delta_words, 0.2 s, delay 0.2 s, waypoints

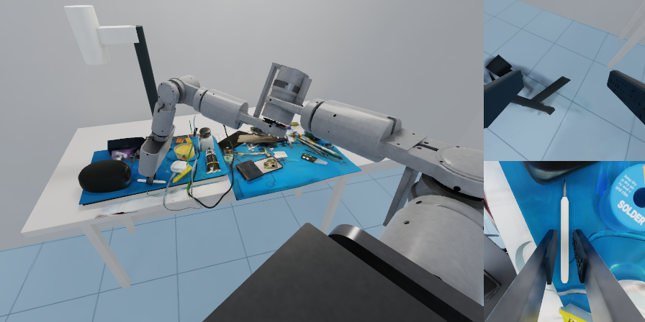R -295 509 561, -37 93 4, 9 -1 100, 17. L -654 781 43, -51 67 54, 72 -2 69, 94. Base. Head -43 38. Camera 551, 0 61 79, 100 0 0

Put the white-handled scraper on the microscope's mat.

R right 13 up 31 near 28 tipaway 0 open 1 L right 0 tipaway 0 B500500500 E502500
